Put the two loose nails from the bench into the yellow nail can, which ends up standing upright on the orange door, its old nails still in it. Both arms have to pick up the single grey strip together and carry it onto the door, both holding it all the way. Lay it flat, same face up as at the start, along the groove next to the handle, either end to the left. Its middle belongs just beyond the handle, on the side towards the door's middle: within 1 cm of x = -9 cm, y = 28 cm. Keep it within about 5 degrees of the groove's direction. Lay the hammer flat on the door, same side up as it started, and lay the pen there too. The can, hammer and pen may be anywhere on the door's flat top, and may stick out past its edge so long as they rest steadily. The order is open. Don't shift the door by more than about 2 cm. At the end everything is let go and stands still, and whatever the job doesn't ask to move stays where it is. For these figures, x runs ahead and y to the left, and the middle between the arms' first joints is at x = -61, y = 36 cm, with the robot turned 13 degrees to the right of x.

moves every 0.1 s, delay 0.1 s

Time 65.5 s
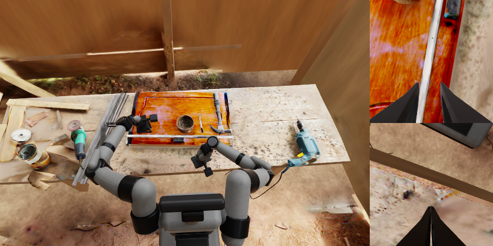C559 R517808359500600499410500457000e580726318 L443776403543590508516501401026e409701314

R502477500
R503469503
R503472504
R503479504
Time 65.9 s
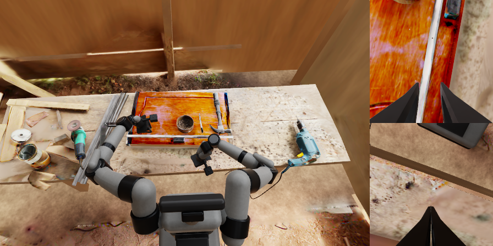C559 R517799358500600499410499457000e582722319 L443776403543590508516501401026e409701314

R503490501
R502497500
R502500500
hold
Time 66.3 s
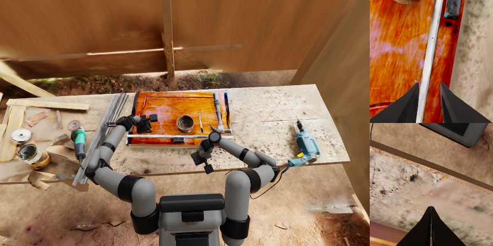C559 R517795359500600499410500457000e583718319 L443776403543590508516501401026e409701314

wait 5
R499498506501503501500
R498497511501505501500
R495496521502510502500
R492493531503515504500
R488491537504518505500
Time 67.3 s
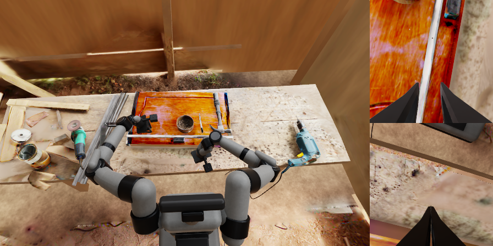C559 R517795363499600501406499467000e583718320 L443776403543590508516501401026e409701314

R487491536504518505500
R491495522503511503500
R491495522502511503500
R490494529503515504500
